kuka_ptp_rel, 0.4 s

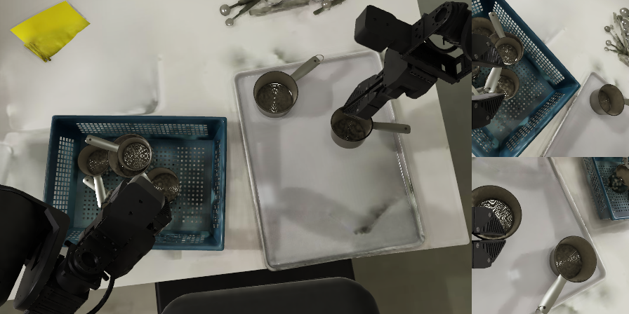R joints -105 -69 114 -116 -62 50 45, 377 -218 103, -13 41 -91, 92 -29 -26, 6. L joints -91 77 -91 -159 132 53 70, 254 151 168, 47 -13 -87, -71 -65 -28, 37. Camera 163 -6 862, 20 1 -98, -12 -99 -4

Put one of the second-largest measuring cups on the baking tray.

R: PTP_REL {A1 2.29, A2 -12.49, A3 2.91, A4 -5.72, A5 12.92, A6 -11.28, A7 -2.52}
R: GRIP(0.0)
L: PTP_REL {A1 1.37, A2 12.75, A3 -0.75, A4 -0.68, A5 -0.78, A6 -0.44, A7 -3.63}
L: GRIP(32.0)
